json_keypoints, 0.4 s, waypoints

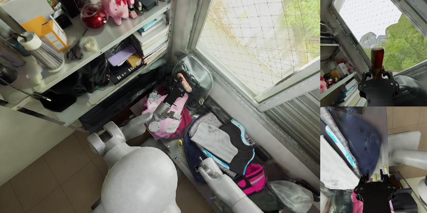R 269 -166 172, 0 0 -100, -99 12 0, 36. L 425 216 523, 88 15 45, 39 -75 -53, 34. Camera 119 25 1201, 20 24 -95, 76 -65 0
{"right": {"points": [268.5, -165.3, 292.4, 296.9, -169.0, 172.6, 241.4, -162.1, 172.3]}, "left": {"points": [319.3, 198.6, 469.0, 435.9, 195.8, 508.1, 414.5, 236.7, 537.0]}}

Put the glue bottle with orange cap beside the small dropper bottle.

{"right": {"points": [268.7, -165.3, 292.5, 297.3, -169.0, 172.7, 241.2, -162.0, 172.4]}, "left": {"points": [292.8, 144.7, 377.6, 407.3, 114.5, 399.4, 408.4, 132.1, 408.8]}}
